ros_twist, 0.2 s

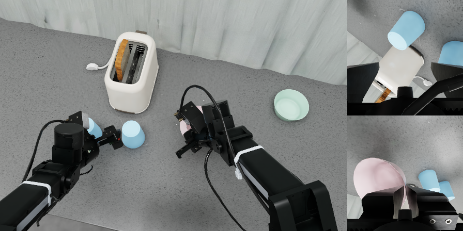R 394 -37 135, 33 43 -84, -69 72 10, 4. L 360 191 150, 65 -27 -71, -23 82 -52, 83. Camera 64 -4 991, 41 2 -91, 9 -100 2

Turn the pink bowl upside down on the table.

right_twist: {linear: {x: -0.059, y: -0.004, z: 0.065}, angular: {x: 0.71, y: -0.13, z: 0.08}}
right_gripper: {position: 0.000}
left_twist: {linear: {x: -0.019, y: -0.105, z: 0.040}, angular: {x: -0.69, y: 0.09, z: 0.03}}
left_gripper: {position: 0.083}
